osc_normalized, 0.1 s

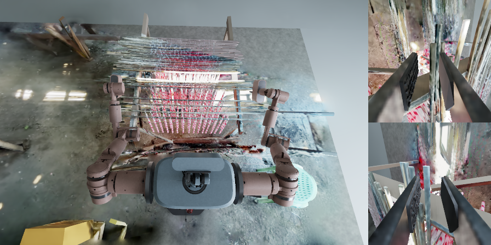R 694 -469 717, 58 -1 -82, -82 0 -58, 23. L 693 491 743, 58 5 -82, 82 -6 57, 23. Camera -47 51 1908, 36 -1 -93, 1 -100 2

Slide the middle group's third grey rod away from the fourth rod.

[0.008, 0.004, -0.002, 0.000, 0.000, 0.000, 0.48, 0.006, -0.005, -0.001, 0.000, 0.000, 0.000, 0.46]
